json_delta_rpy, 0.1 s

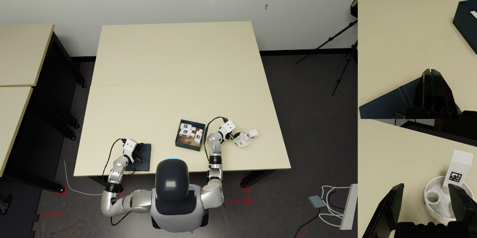R 369 -329 105, 45 -83 -34, -88 -48 1, 57. L 298 176 104, 74 -51 -44, -56 -83 1, 0. Camera -108 -12 1171, 46 -1 -89, -4 -100 -1

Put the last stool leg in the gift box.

{"right": {"position": {"x": -7.1, "y": -9.1, "z": -1.7}, "rotation": {"roll": 0.2, "pitch": 0.3, "yaw": -4.4}}}
